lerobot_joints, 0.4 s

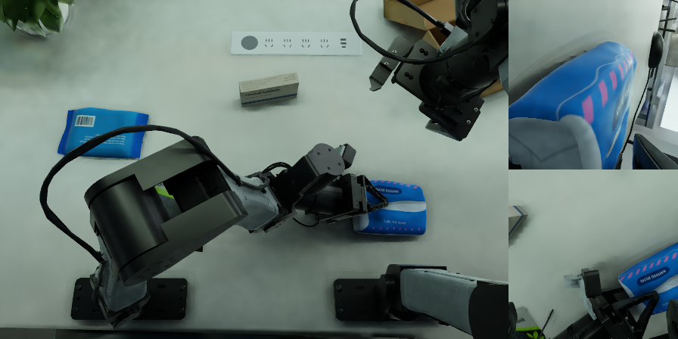R joints -1 82 85 -81 -8 33, 273 -211 225, 21 13 -97, -53 -82 -22, 98. L joints -59 115 44 37 27 -75, 166 -201 34, -2 -87 -49, 1 -49 87, 56. Camera 2 2 717, 32 1 -95, 0 -100 -1
{"right_j1.pos": -0.9, "right_j2.pos": 81.9, "right_j3.pos": 84.8, "right_j4.pos": -81.2, "right_j5.pos": -7.6, "right_j6.pos": 33.3, "right_grip.pos": 100, "left_j1.pos": -59.4, "left_j2.pos": 114.6, "left_j3.pos": 44.0, "left_j4.pos": 37.4, "left_j5.pos": 27.4, "left_j6.pos": -74.7, "left_grip.pos": 57}

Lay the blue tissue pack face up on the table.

{"right_j1.pos": -0.9, "right_j2.pos": 81.9, "right_j3.pos": 84.8, "right_j4.pos": -81.2, "right_j5.pos": -7.6, "right_j6.pos": 33.3, "right_grip.pos": 100, "left_j1.pos": -57.1, "left_j2.pos": 111.6, "left_j3.pos": 36.6, "left_j4.pos": 42.4, "left_j5.pos": 29.7, "left_j6.pos": -72.6, "left_grip.pos": 58}
